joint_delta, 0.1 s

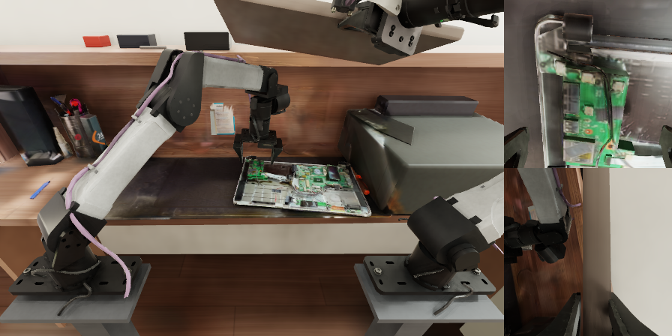R joints 94 46 70 -50 65 -50, 141 -135 420, 88 44 -18, 29 -18 94, 17. L joints -43 146 133 -76 -4 -40, 374 -14 49, 6 5 -100, -4 -100 -5, 89. Camera -249 2 417, 84 0 -54, 0 -100 0

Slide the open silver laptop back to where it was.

R500500500500500500483 L499495508487514509501
